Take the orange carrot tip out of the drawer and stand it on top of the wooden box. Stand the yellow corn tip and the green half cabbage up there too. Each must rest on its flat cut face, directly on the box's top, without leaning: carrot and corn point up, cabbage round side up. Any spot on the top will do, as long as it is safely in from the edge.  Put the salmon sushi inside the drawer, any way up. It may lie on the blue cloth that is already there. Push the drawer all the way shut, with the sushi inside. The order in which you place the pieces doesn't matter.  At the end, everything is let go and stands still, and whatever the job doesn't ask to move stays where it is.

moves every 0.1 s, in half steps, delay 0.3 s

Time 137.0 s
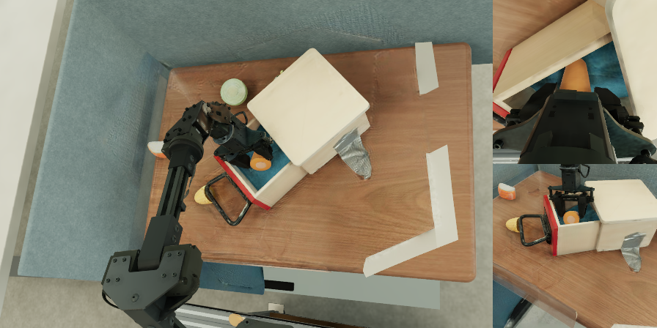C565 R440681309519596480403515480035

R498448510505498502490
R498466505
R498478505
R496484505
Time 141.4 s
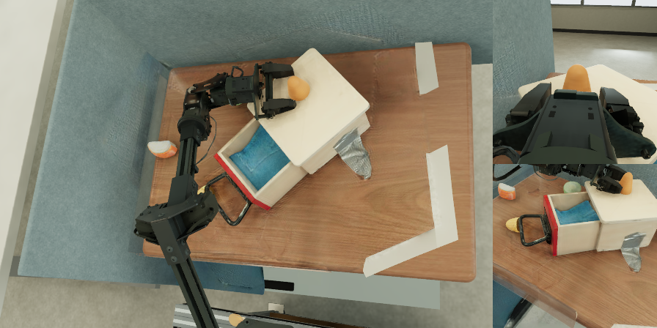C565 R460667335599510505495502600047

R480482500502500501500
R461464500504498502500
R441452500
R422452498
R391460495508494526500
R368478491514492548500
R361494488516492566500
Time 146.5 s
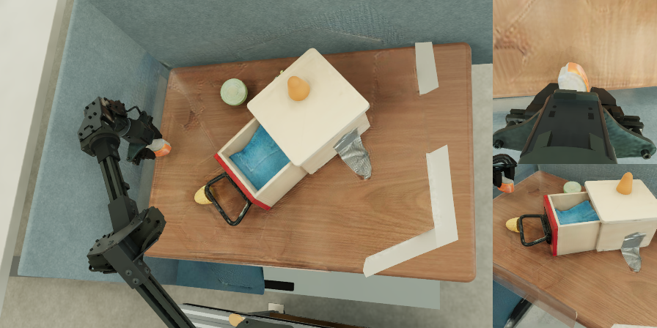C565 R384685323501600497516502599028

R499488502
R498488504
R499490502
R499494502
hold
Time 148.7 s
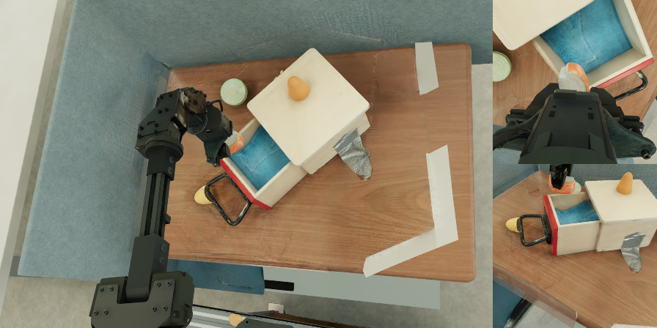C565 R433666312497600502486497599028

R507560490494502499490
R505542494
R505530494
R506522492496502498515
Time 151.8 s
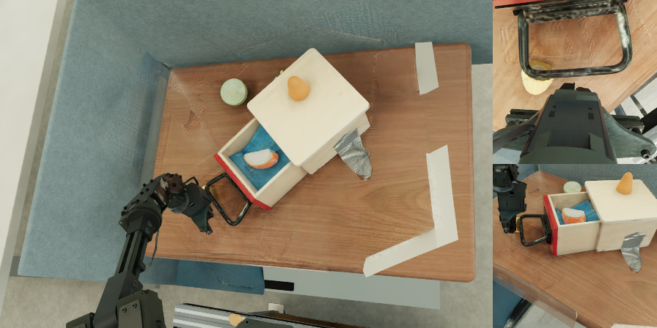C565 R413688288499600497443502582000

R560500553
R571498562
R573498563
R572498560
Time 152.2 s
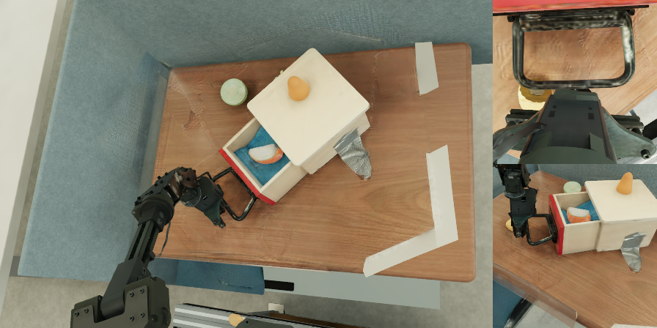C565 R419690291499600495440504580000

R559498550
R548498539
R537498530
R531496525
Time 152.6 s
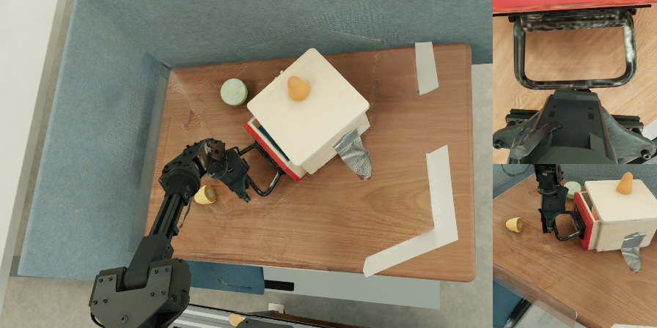C565 R430690302500600494440504580000

R521498516
R513496510
R514496508
R514496508
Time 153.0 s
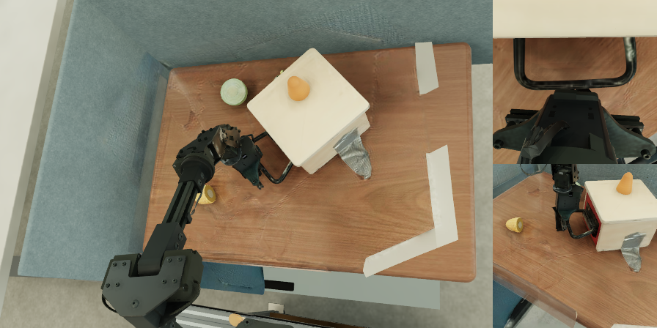C565 R434690306500600494441504580000

R514496508
R514496508
R510496507
R510498507
R508498506
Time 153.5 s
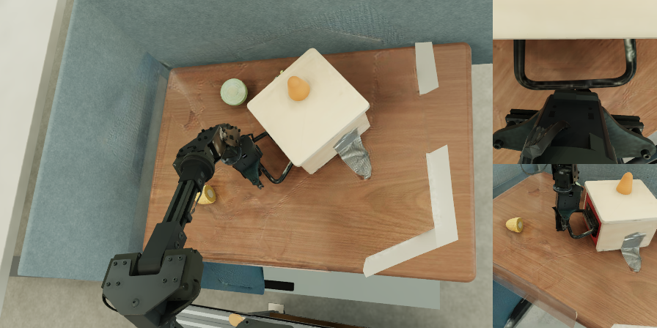C565 R435690306500600493440505580000

R506498505
R506498505
R505500504
R504500502
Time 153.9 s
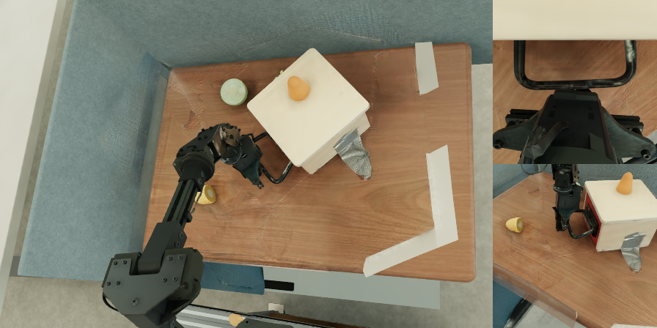C565 R435690306500600493440506580000

R504498502
R505498504
R503500503
hold
hold
R503498503
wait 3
R486492492504500502500
R468484483
R456482471504484500500
R442484454500470500500
R434478455494440499540
R428480459487416499540
R431480467488408497537
R439480470490408498517
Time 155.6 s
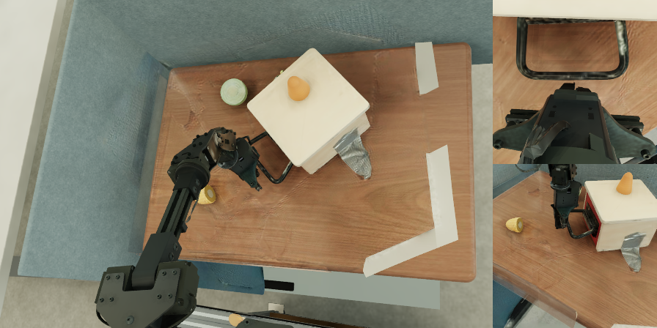C565 R433687305501600498433502574005

R438482472488408497505
R441482471489408495500
R442484472487406494500
R442484472487406494500
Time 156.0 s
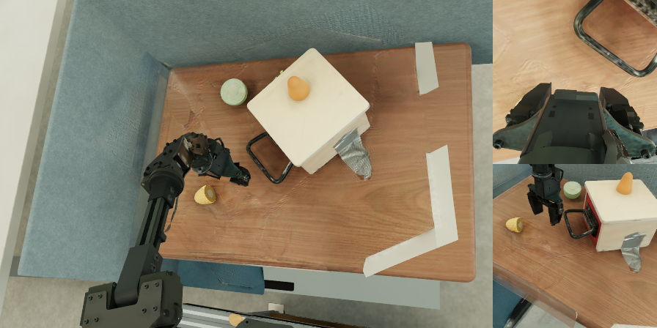C565 R426683303506600497403507523047

R444486473486408492500
R442486472486408492500
R442486474486408492500
R443486475486408492500
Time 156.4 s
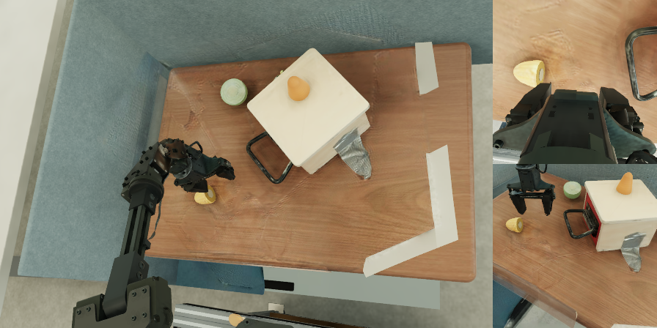C565 R421680301514599496408512462047

R445488476487408490500
R445490476485408489500
R447500472483410488500
R450510469484414486500
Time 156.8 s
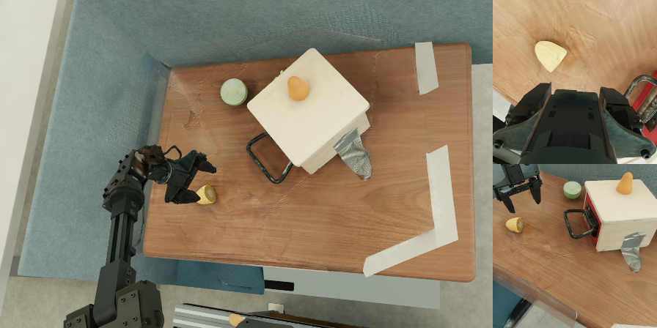C565 R416677300523597500449512415047

R458528472485428489500
R463544470485440489500
R477546472488466492500
R491548472489488495500
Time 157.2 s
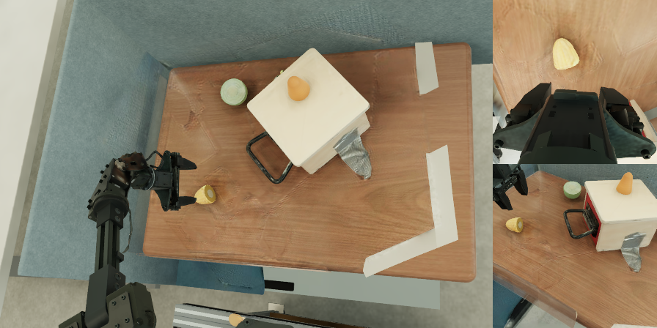C565 R410676300529595509504508400047

R490530474491492496500
R486518472491494496500
R484510473493494497500
R484510471493494497500
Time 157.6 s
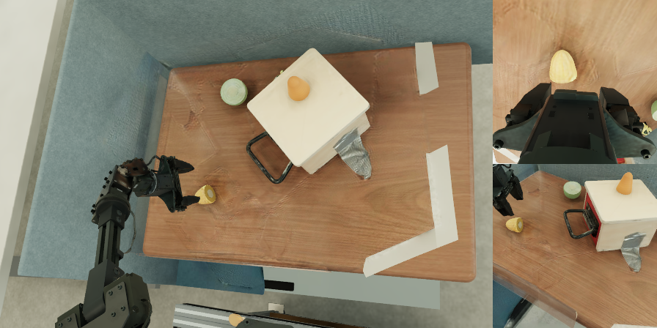C565 R409682301529595512522506403047

R484510473492492499500
R484508473492494499500
R487506479496496498500
R489504486
R493502490
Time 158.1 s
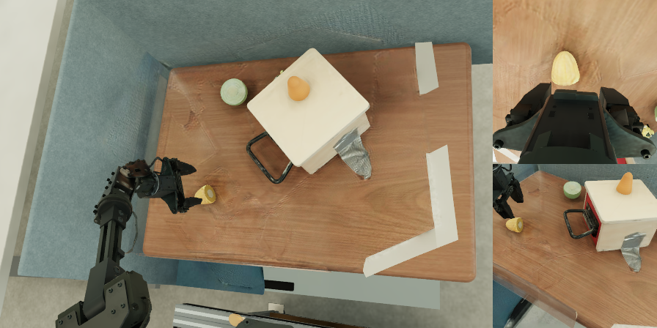C565 R409683300530595512522505403047

R497500497
hold
hold
R499514497500498500500
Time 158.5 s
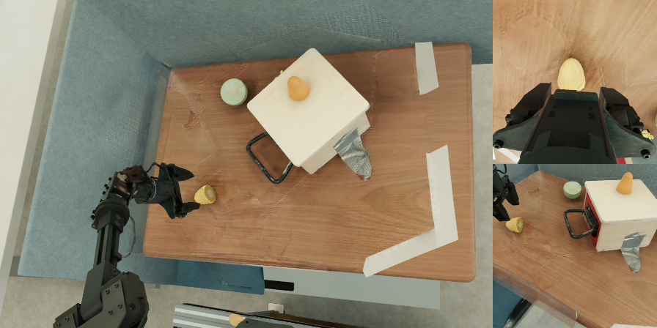C565 R408683298531595511525503403047

R498528495
R505536498
R514536502498502499500
R515530505
R511524505
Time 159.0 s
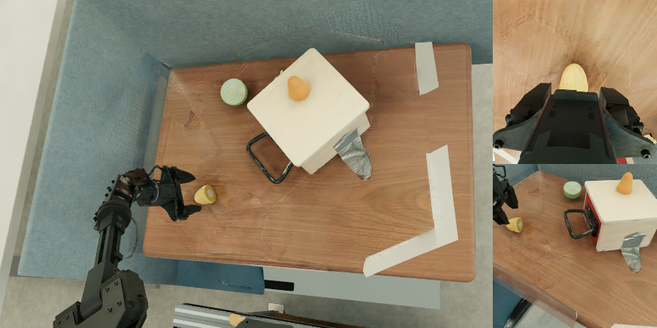C565 R407686298530595511525503403047

R511516505
R510510502
R507506503500502500460
R507504503500502500460
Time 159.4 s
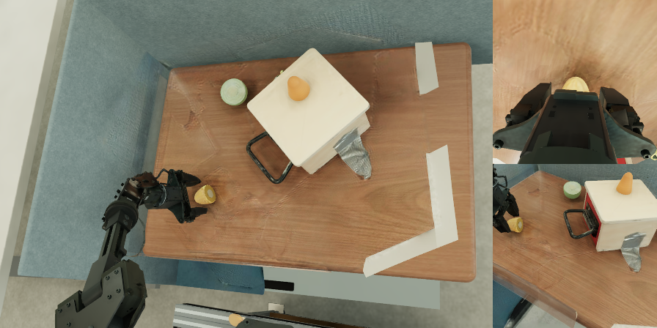C565 R408692297530595510526502403047

R507502503500502500468
R509502504500502500468
R509502504500502500468
R504474506
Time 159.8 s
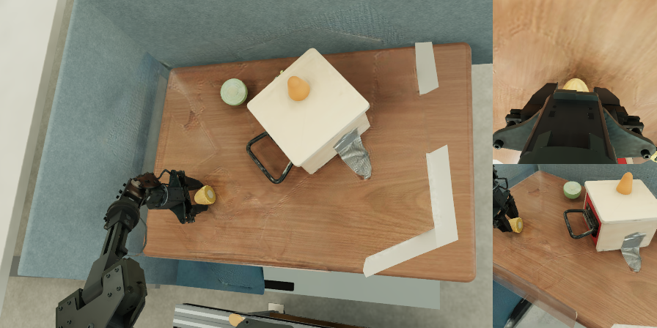C565 R408692297530595510526502403033

R500448509503502503490
R496440509505500504490
R495442506505498504490
R492462507
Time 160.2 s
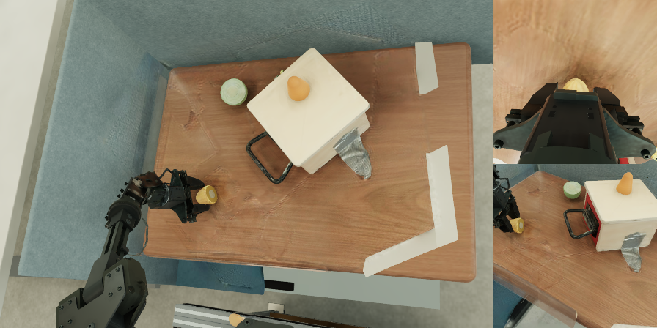C565 R409692297531595509525501403033

R494480508
R495490506
R493490506
R496490505
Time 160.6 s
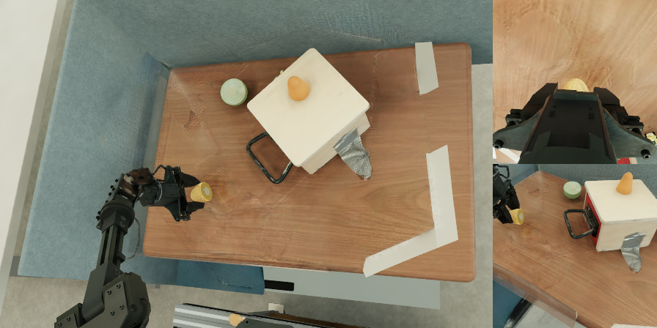C565 R410685297531595509525501403033

R496490505
R497492503
R497494503
hold
hold
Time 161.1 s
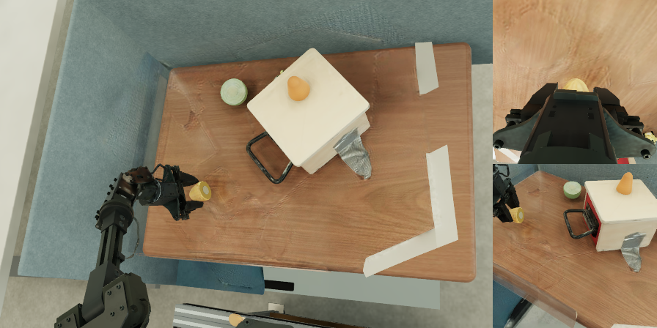C565 R409684298530595510525502403033

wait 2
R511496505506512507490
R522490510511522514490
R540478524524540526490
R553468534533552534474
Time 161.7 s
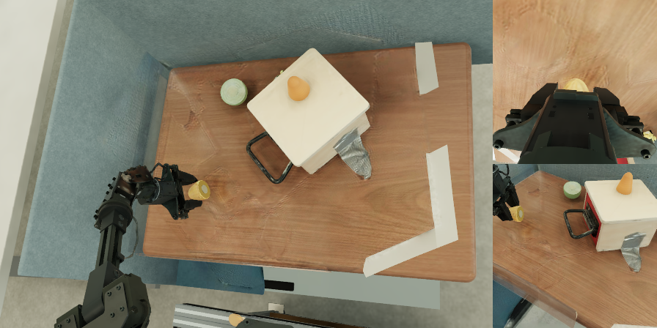C565 R409683298530595510525503403033

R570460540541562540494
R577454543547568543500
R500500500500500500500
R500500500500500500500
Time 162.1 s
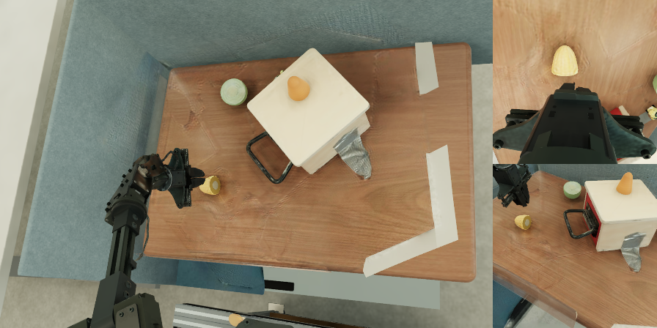C565 R415677305513596523496524403000

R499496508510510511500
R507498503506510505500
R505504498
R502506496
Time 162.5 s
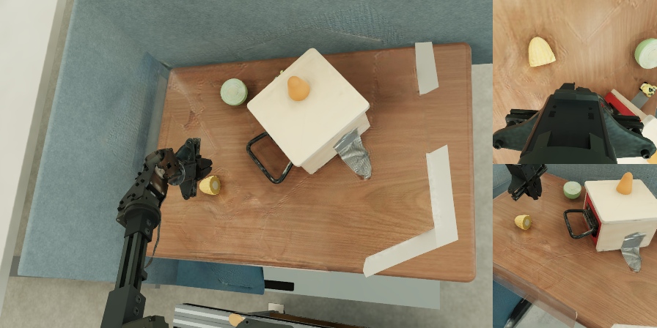C565 R419673308507594533479533408000

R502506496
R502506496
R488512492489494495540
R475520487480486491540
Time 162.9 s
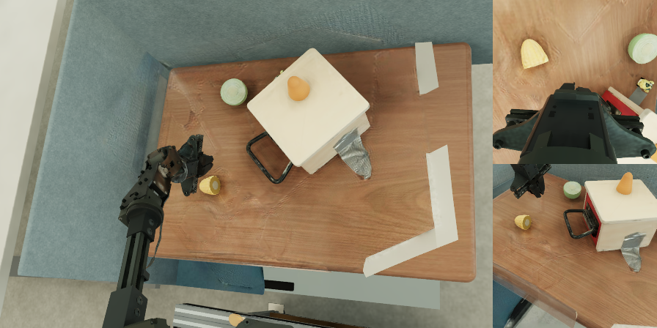C565 R420673309506594534474535410000

R465524480469478486537
R452526476462470481517
R453534477463472484505
R457542479469474486500
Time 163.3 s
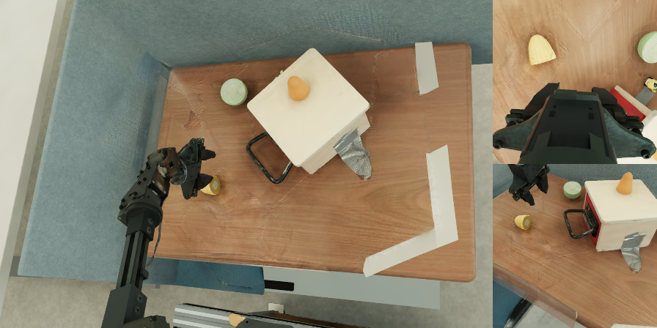C565 R419674306509596527479528406036

R481542485482486492500
R499540493493494497500
R503524497
R501510498
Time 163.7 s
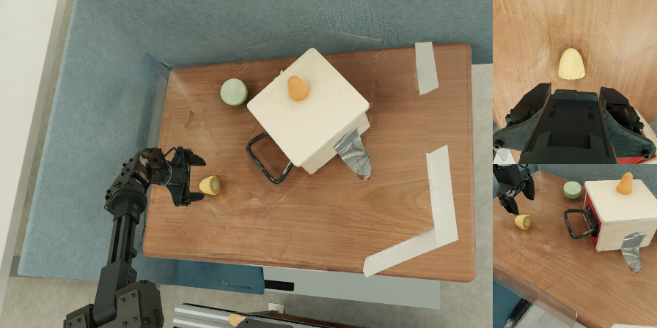C565 R413681302517598507496508400047

R501506498
R499506497
R499506497
R499506497
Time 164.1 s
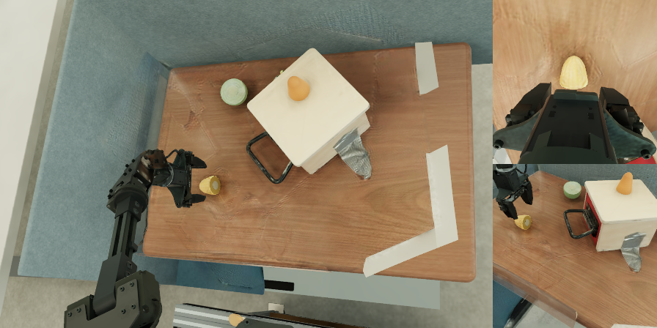C565 R412683302517598506497507400047

R498504499
R499504497
hold
hold
hold
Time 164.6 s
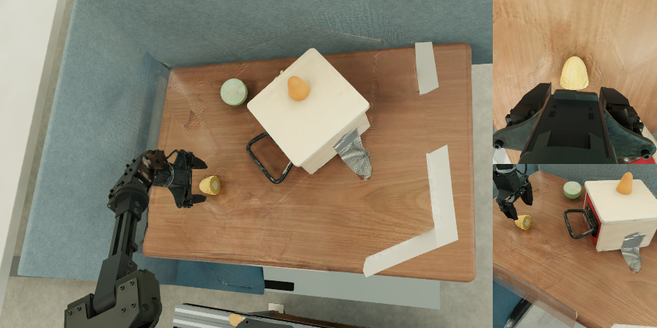C565 R412684302517598506498506400047

hold
R499514502
R497528501499496502500
R503534499
R507534499498500499500
R506530501
R507524499
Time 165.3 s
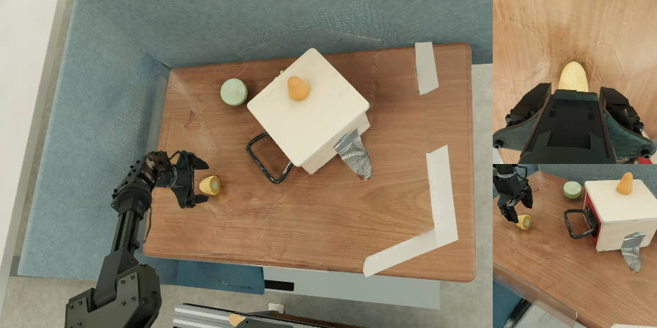C565 R412687303517598506500507400047

R506514501
R504508500
R504504500501504498460
R504502500501504498460
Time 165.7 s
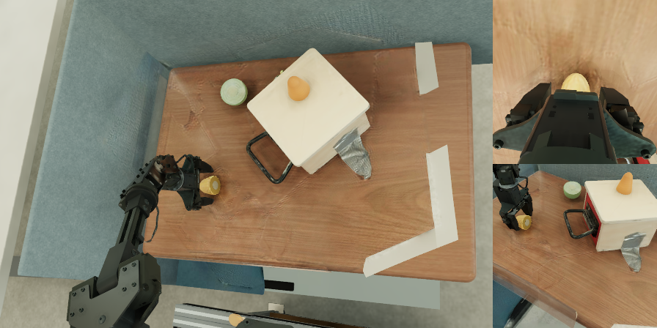C565 R412693303516598506501506400047

R504500502500502500467
R503500499498502499468
R502500501500502500468
R502472505502502501490
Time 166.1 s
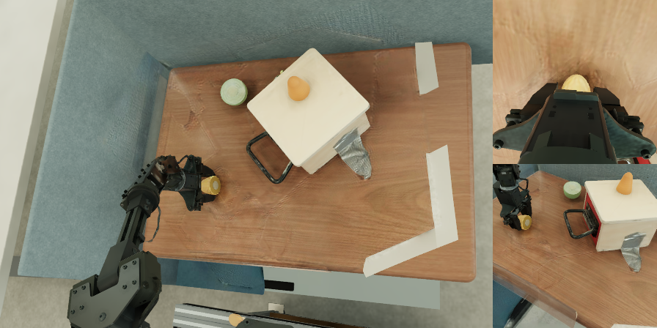C565 R412693303517598506501506400034

R498444510504502502490
R498438510
R498442510505500502490
R496464509
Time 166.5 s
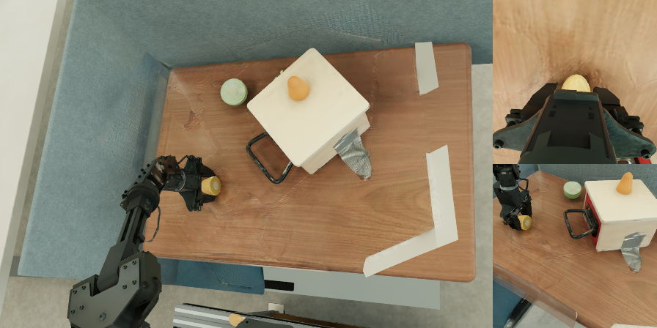C565 R412692302518598504501504400034

R497482507
R498490505
R499490506
R498490505
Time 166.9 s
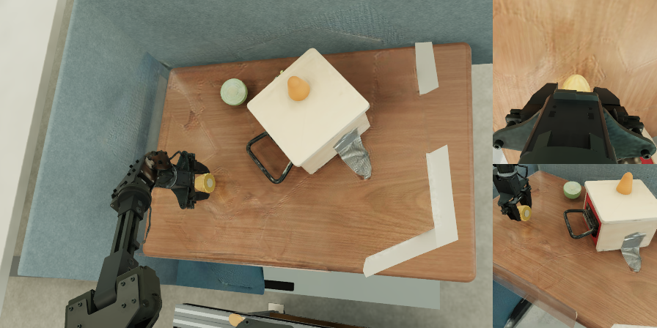C565 R413686302518598505500505400034

R498492505
R498494504
R500496500
hold
hold
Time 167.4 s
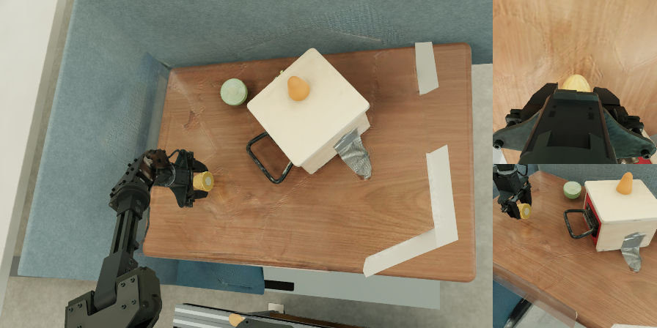C565 R412685303518598506500506400034

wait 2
R511496505506510505490
R523492508514520508490
R541476521528536515490
R555466529535548520490
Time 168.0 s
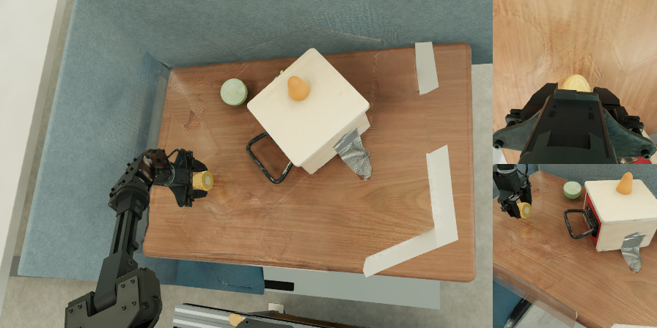C565 R412684303517598506500506400034

R570454535543556526490
R579446540552560530490
R584442538555562533490
R587444535554560535490
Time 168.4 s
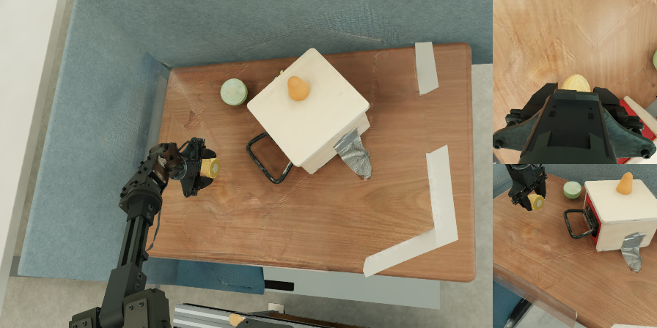C565 R420678309508597524473526407034

R592452530554558535490
R596456525554558535490
R605476521554556537490
R608492518551554538490
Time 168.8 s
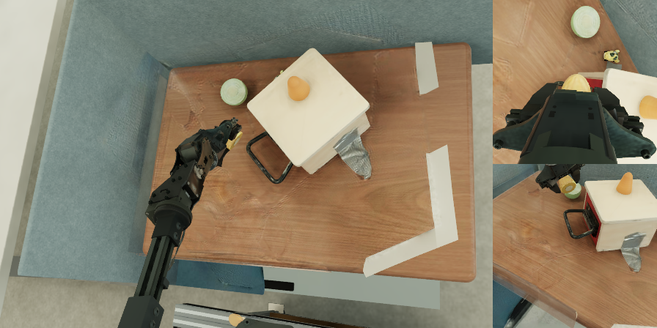C565 R435666318502581559432544441034

R610502514550546535490
R611506512551542534490
R599516514549534533490
R586516519551528529490
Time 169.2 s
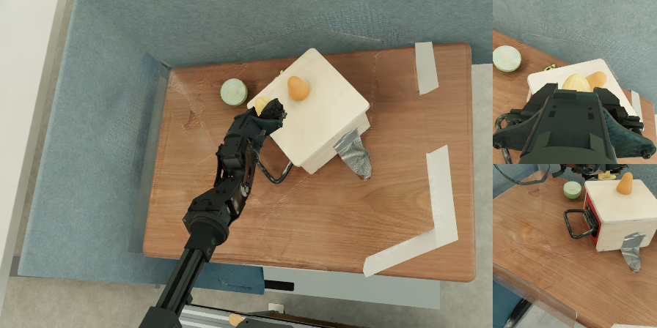C565 R454656324510550586407535491034

R560530518540518524490
R537544514527508519490
R517546510513504510490
R506550505
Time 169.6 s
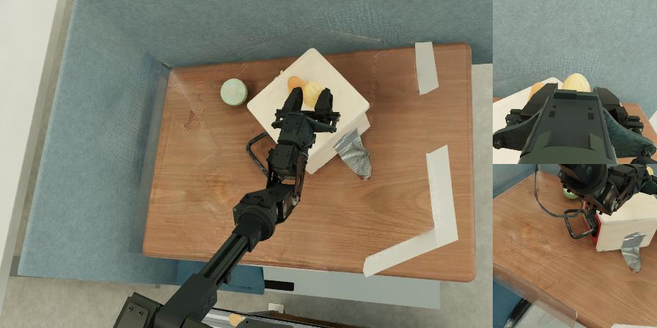C565 R471657327521519596403513519034

R499538502
R499526502
R500514500502500501515
R499508502502498501515
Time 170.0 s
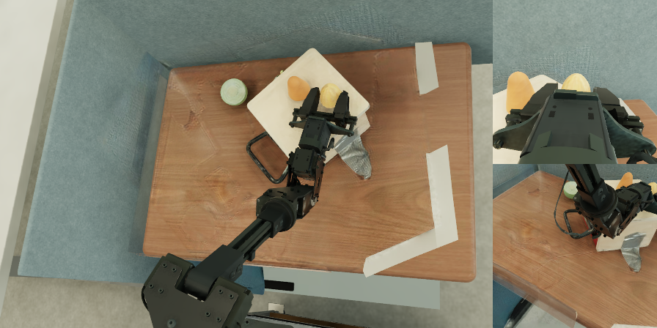C565 R475664329523512597403504523034

R499504502500498500513
R499504502
hold
R500504500
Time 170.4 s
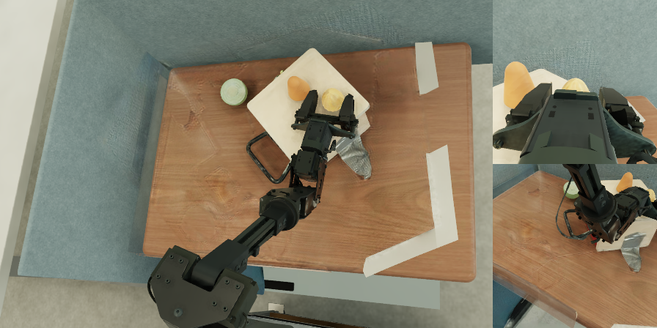C565 R475666329523511597403504523046

hold
hold
hold
hold
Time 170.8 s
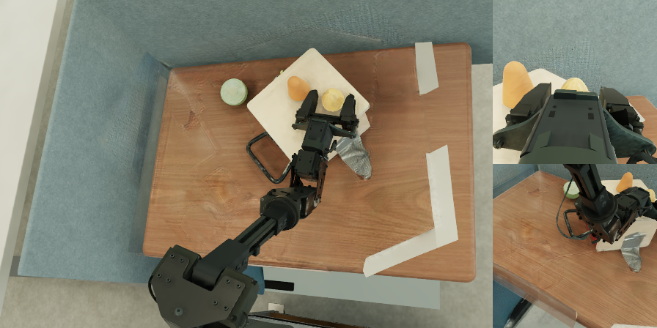C565 R475667329523512597403504523047

hold
R495486482
R491474465
R475466449500496500500
R461456441502494496500
R418478472501482487500
R380504503498470479500
R355516531500464476500
R349512544504462476500
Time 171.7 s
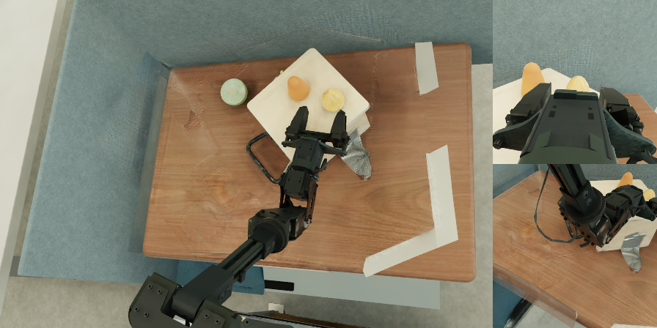C565 R471661321521511597402507521047

R351520545503464477500
R353524544505468478500
R361544545502476490500
R370562547498482504500
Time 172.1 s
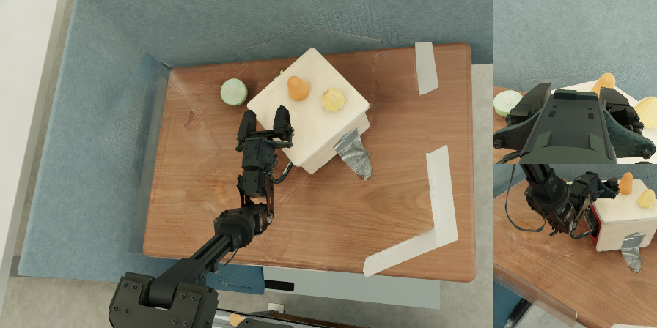C565 R447662326502507600403523500047

R415586539488496521500
R455602532483510538500
R487590518483516538500
R500574504486518531500
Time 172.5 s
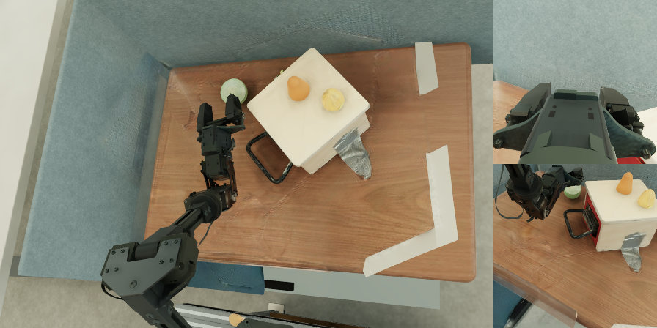C565 R424671336491505599404526490047

R500550496491514525500
R498538490494510519500
R501526498494508513500
R504520511495504506500
